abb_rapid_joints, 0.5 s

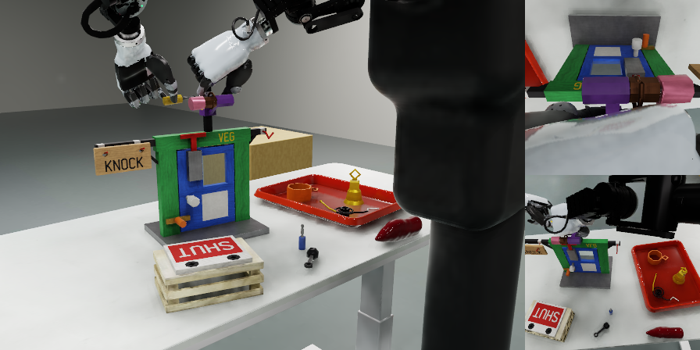R joints 102 2 -9 59 -119 12 15, 482 108 285, 30 -2 -95, 12 99 2, 11, tips -29 109 192, -38 154 214, -42 112 160, -63 117 152, -84 123 145. L joints -87 30 0 -45 48 -40 4, 532 171 290, -29 -66 -69, 95 -14 -27, 14, tips 23 123 188, 24 176 198, 32 129 148, 54 134 141, 75 138 136. Camera -334 658 391, 74 -62 -25, -64 -77 0
T_ROB_R: MoveAbsJ [101.9,1.9,-9.4,59.3,-118.9,12.0,14.7], vmax, fine, tool0;
T_ROB_R: g_MoveTo 11.1;
T_ROB_R: Set_thumb [-29.0,109.0,191.5];
T_ROB_R: Set_index [-37.6,153.7,213.9];
T_ROB_R: Set_middle [-42.2,112.4,160.4];
T_ROB_R: Set_ring [-63.0,117.2,152.1];
T_ROB_R: Set_little [-83.8,122.6,145.1];
T_ROB_L: MoveAbsJ [-87.0,30.4,-0.1,-44.7,48.0,-40.0,3.9], vmax, fine, tool0;
T_ROB_L: g_MoveTo 14.5;
T_ROB_L: Set_thumb [22.5,123.2,188.1];
T_ROB_L: Set_index [24.0,175.5,197.8];
T_ROB_L: Set_middle [32.2,129.2,147.6];
T_ROB_L: Set_ring [53.9,133.8,141.5];
T_ROB_L: Set_little [75.3,137.8,135.7];

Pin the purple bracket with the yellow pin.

T_ROB_R: MoveAbsJ [101.9,1.1,-8.9,59.5,-118.5,11.5,15.0], vmax, fine, tool0;
T_ROB_R: g_MoveTo 0.0;
T_ROB_R: Set_thumb [-29.0,108.9,191.6];
T_ROB_L: g_MoveTo 0.0;
T_ROB_L: Set_thumb [22.5,122.7,188.2];
T_ROB_L: Set_index [24.0,175.7,197.8];
